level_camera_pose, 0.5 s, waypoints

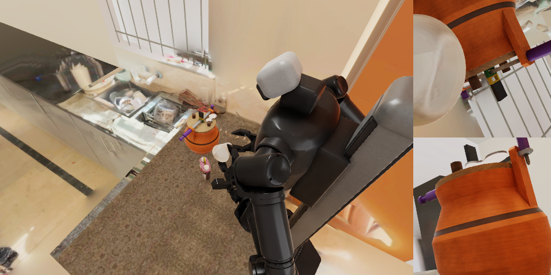R 119 844 736, -99 -12 11, -14 96 -23, 73. L 81 827 656, -29 -6 96, 43 -90 7, 75. Camera 987, 0 75 66, 100 0 0
R530711434401488511486596477073 L520707414471494596543410507075

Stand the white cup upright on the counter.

R517697423403480488479598506073 L519716393516518597588453495034
